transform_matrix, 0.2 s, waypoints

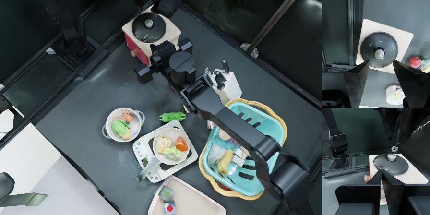R 139 232 156, 27 92 -27, 96 -28 2, 0. L 204 307 197, 0 0 -100, 13 -99 0, 45. Camera -103 -4 735, 19 15 -97, 66 -75 1
right matrix: 0.056 0.960 0.275 0.139 0.270 -0.279 0.922 0.232 0.961 0.023 -0.274 0.156; gripper: 0.000
left matrix: 0.991 0.134 -0.001 0.204 0.134 -0.991 -0.004 0.307 -0.001 0.004 -1.000 0.197; gripper: 0.045

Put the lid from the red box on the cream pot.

right matrix: 0.053 0.960 0.274 0.139 0.268 -0.278 0.923 0.234 0.962 0.025 -0.272 0.150
left matrix: 0.990 0.140 -0.002 0.205 0.140 -0.990 -0.003 0.308 -0.002 0.003 -1.000 0.188; gripper: 0.046
